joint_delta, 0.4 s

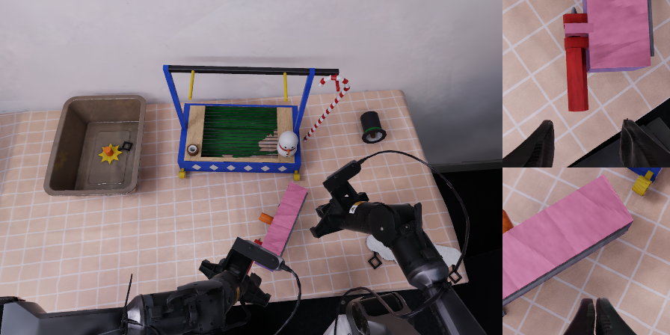R joints 8 58 -36 17 48 -32, 218 -220 154, 38 27 -89, 51 -86 -5, 0. L joints -83 87 -60 21 49 -63, 98 -33 142, 29 -27 -92, -54 -84 7, 38. Camera 4 -29 856, 43 -5 -90, -8 -100 2

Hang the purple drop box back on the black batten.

R422431445497546508500 L533428679628285386504
